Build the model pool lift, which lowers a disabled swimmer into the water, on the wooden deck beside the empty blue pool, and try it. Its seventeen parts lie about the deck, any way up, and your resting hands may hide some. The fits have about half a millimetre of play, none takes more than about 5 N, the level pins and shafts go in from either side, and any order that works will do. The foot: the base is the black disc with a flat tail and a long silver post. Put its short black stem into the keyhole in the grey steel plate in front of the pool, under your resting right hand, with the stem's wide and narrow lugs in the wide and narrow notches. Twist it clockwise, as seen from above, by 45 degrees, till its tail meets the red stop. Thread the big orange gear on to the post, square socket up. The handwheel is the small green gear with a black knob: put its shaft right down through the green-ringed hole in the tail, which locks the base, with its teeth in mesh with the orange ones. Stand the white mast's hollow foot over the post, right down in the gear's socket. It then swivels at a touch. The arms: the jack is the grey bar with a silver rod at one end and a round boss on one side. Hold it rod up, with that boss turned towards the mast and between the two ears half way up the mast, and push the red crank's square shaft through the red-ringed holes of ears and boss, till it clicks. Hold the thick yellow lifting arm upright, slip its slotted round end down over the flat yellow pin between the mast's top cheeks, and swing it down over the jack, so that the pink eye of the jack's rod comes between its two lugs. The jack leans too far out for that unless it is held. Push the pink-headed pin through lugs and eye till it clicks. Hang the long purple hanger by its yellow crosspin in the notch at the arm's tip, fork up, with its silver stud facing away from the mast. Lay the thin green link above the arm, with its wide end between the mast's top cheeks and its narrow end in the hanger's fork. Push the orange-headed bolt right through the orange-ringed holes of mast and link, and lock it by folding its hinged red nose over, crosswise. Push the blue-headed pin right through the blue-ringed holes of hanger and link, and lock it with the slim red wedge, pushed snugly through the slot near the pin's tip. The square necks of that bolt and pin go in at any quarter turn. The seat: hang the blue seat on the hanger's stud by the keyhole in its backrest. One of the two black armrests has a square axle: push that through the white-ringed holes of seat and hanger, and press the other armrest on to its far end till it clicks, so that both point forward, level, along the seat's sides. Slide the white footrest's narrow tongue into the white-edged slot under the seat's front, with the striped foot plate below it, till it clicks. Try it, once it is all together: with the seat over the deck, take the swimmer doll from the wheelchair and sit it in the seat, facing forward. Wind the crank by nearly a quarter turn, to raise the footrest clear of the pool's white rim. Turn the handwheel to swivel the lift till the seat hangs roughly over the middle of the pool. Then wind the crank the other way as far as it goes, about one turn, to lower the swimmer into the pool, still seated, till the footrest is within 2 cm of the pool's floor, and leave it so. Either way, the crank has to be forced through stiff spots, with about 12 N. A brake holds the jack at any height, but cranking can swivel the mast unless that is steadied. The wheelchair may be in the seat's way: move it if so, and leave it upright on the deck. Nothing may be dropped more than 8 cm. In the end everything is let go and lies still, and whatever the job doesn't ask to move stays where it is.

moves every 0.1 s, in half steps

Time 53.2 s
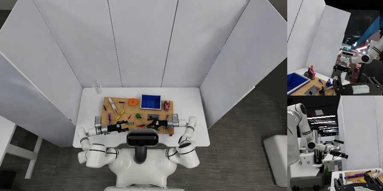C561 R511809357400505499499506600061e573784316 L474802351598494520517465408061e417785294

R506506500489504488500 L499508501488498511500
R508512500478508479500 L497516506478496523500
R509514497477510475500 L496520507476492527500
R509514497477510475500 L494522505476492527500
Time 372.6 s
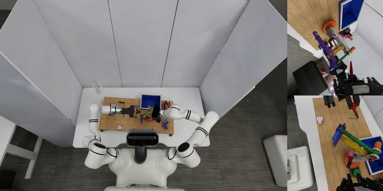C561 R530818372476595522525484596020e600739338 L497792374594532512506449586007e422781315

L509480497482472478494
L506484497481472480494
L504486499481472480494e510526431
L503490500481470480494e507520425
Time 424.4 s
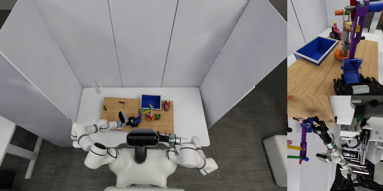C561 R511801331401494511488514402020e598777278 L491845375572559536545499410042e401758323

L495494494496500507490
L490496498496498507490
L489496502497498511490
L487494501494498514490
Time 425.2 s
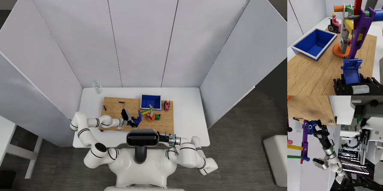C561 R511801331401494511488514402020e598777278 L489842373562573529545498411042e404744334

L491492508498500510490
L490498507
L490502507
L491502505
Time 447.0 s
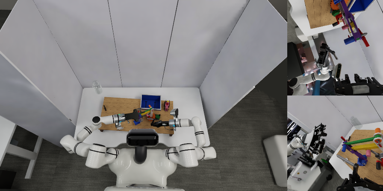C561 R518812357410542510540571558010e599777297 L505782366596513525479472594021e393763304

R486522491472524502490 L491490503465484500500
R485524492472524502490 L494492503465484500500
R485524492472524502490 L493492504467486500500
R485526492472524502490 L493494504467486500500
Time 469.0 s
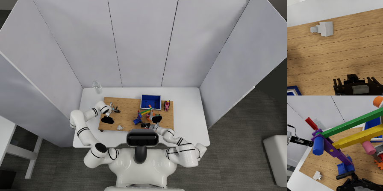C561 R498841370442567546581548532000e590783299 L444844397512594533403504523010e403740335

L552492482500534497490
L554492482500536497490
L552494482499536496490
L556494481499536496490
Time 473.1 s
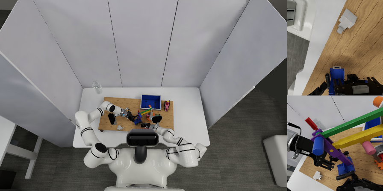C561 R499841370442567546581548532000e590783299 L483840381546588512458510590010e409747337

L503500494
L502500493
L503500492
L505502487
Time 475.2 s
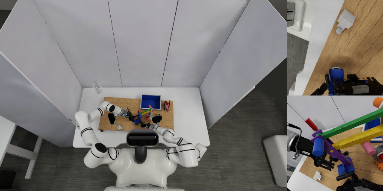C561 R499841370442567547581548532000e590783299 L482840381547588511459510591010e409747337

hold
L503500497497496503490
L503500494496494504490
L504496496
L502498496
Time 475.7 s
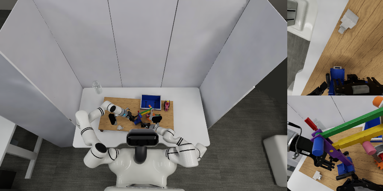C561 R499841370442567546582548532000e590783299 L483840381545589511456511589010e410747338

L503500494
L504500493
L506500492
L508500488
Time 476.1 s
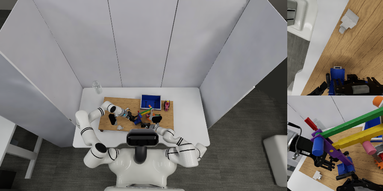C561 R499841369442567546581548532000e590783299 L483840381545589512456510589010e409746338

L506500489
L506500489
L506500489
L506500489
L506500489
L506500489
L506500489
L506500489
L503500494
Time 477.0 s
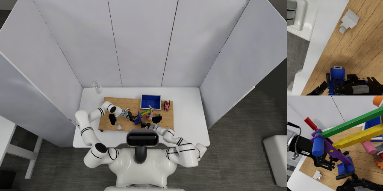C561 R499841369442567546582548532000e590783299 L483840381545589512456510589010e409746338

L501502499499506499490
L500502500497506497490
hold
hold
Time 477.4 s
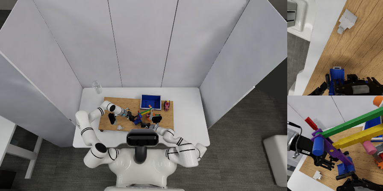C561 R498841369442567546581548532000e590783299 L483840381546588510458511590010e410747338

hold
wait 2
L503498494499502501490
L504498493498502504490
L504498493
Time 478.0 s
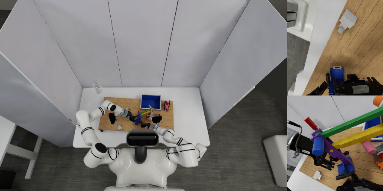C561 R498841369442567546581548532000e590783299 L483840381545589510458511590010e410747338

L505500490
L505500487
L506500486
L509500483
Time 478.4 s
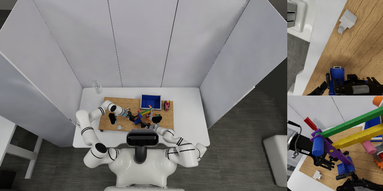C561 R499841369442567546582548532000e590783299 L483840381544589511458510590010e410746338

L500500500500500500490
hold
hold
hold
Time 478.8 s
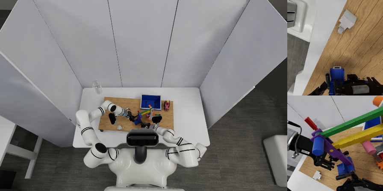C561 R499841369442567546582548532000e590783299 L483840381544589511458510590010e410746338

L500500500
L500498503
hold
hold
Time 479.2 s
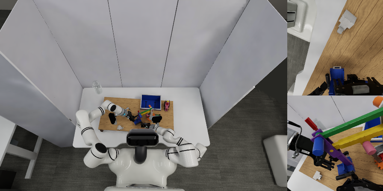C561 R499841370442567546581548532000e590783299 L483840381544589510458510590010e410746338

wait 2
L501500501500502503490
L503498500
L503500497
L502502496
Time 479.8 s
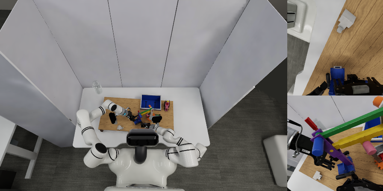C561 R499841370442567546581548532000e590783299 L483840381543590510458510590010e411746339

L503500492
L505500490
L505500487
L506502486
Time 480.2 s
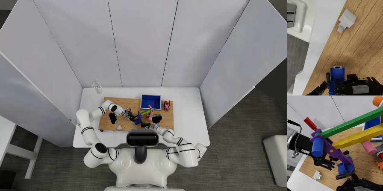C561 R499841369442567546582548532000e590783299 L483840381543590511458509590010e411745339

L506502486
L506502486
L500500500500500500490
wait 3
L499502501
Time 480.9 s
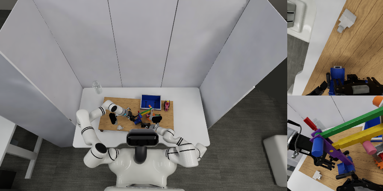C561 R499841369442567546582548532000e590783299 L483840381543590511458509590010e411745339

L493502504496502501490
L494502503
hold
hold
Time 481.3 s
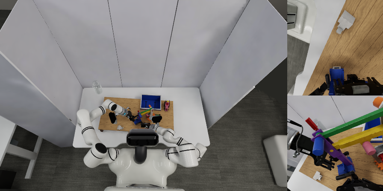C561 R498841370442567547581548532000e590783299 L483840381542590509458510590010e412745340

hold
L497500503508494512490
L496502504516488523490
L495496513515498516490
L495496515508504506490
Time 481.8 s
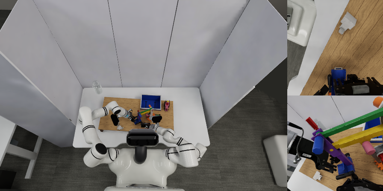C561 R498841370442567547581548533000e590783299 L483840380533593516454501589010e414741342

L491498511
L494498508
L494498508
L497498508
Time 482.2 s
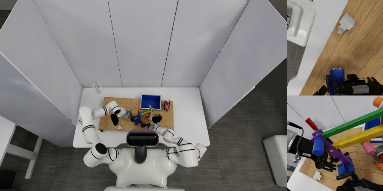C561 R499841370442567547581548532000e590783299 L482840381533593516454501589010e414741342

L497498506
L498500504
hold
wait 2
L500502500503500497490
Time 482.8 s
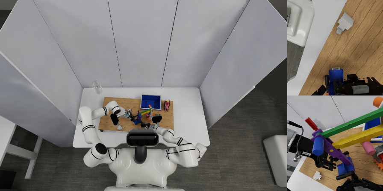C561 R499841370442567547581548532000e590783299 L482840382533593518454500589010e414741342

L500502500504500493490
L499502496503500494490
L502500496
L506500495
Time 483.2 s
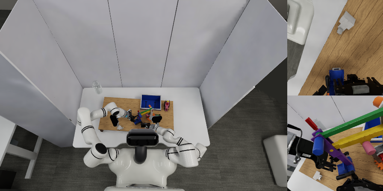C561 R499841370442567547581548532000e590783299 L482841381535592519453500588010e412742341

L503500494
L504500493
L506500492
L503500494
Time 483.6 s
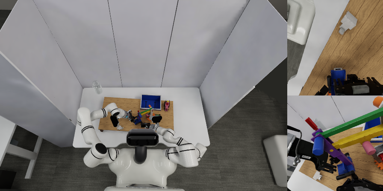C561 R498841370442567546581548532000e590783299 L483841380535592519453499588010e412742341

L503500497
hold
hold
L504500493
L506500489
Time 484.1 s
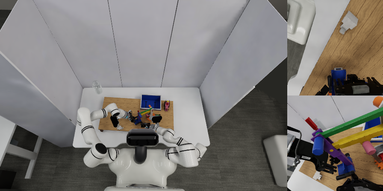C561 R498841370442567546581548532000e590783299 L483841379535592519453499588010e412742341

L508500488
L506500489
L508500488
L505500490
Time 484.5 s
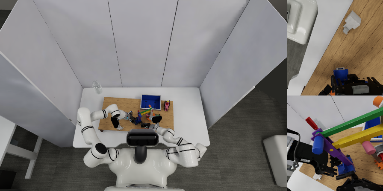C561 R498841370442567546581548532000e590783299 L484841378535591520453499588010e412742341

L505500490
L506500489
L506500486
L508502485
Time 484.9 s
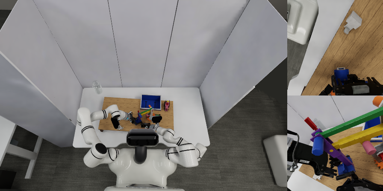C561 R499841369442567546582548532000e590783299 L485840377535592520453498588010e412742341

L508502485
L508502488
L508502488
L508502488
L508502488
L508502488
L508502488
L508502488
L506502489497502500514
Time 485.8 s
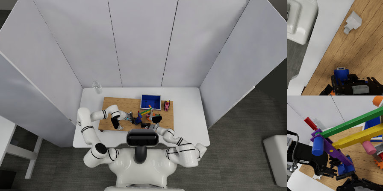C561 R499841369442567546582548532000e590783299 L485840377535592520453498588011e412742341

L504500493497502500508
L504498493499502499505
L500496503
L500496503
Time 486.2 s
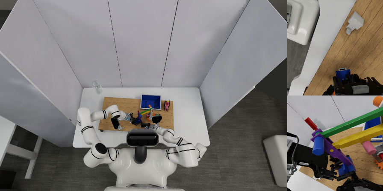C561 R498841370442567546581548532000e590783299 L485840376535592519454499589018e411741341

hold
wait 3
R512484481501496499500 L493480496
R524470461501494499500 L486460491
R506476456509484495500e521492472 L477456499499496501500
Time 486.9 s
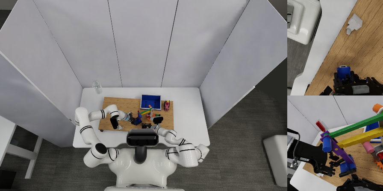C561 R500836366440566546580546538000e593781297 L484835374536591519454500589018e409738340

R482486463516474491500e505498487 L476460506
R459486467517472492526 L480466508497496503500
R454486474520472492526 L481472509496494501500
R451484477520470492520 L483474514496494501500
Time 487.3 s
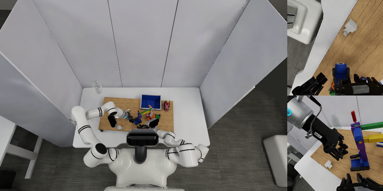C561 R493833359436564542573535559023e592781298 L480829375535592517451502587018e407733339

R451484477520470492500 L480476516496494504500
R450486478520468492500e484504523 L469470526491488505500
R450488478519468494500e478506526 L458466537487484504500
R446492480514470492500 L455496539487482504500
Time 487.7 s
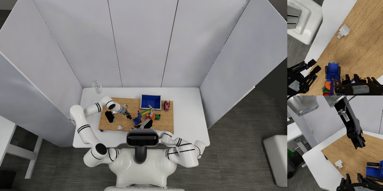C561 R482830356430562536559521578025e589782304 L473823381531594514444506582018e407729340

R440492482516470491500 L458528534486482505500
R432494489516468491500 L468540519487488504500
R430498492515466489500 L477534513490490504500
R426502500512470489500 L488520505493494501500
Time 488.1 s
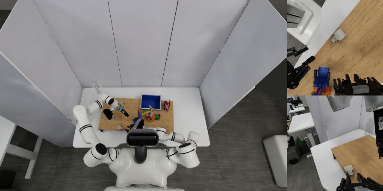C561 R469829354427563527541508591025e581779318 L467830386528596510437511577018e410733341

R426506506509472489500e432480574 L497508500
R437506509506478492500
R457530513503480492500
R470552520505476490500
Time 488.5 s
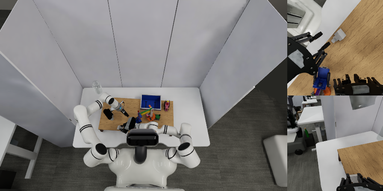C561 R458834356428567518524501597025e571775330 L467830386528596509436512576018e410733341

R487544521503484492500
R509530516
R525532507
R532534508
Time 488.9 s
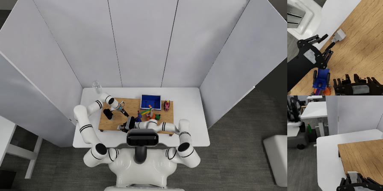C561 R459840359428568515519499598025e569771335 L467830386528596509436512576018e410733341

R525526507
R518520505
R517518503
R515516502
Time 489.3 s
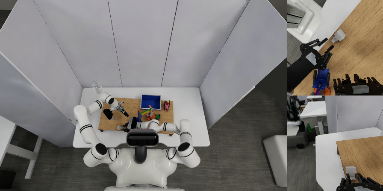C561 R462844360428568515519499598025e571771335 L467830386528596509436512576018e410734341

R515514502
R513512502
R513514502
R513514502
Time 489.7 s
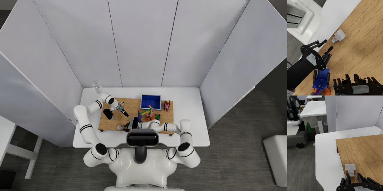C561 R464845360428568515519499598025e572771334 L467830386528596509436512576018e410734341

R514514503
R510510502
R507506502
R504504499
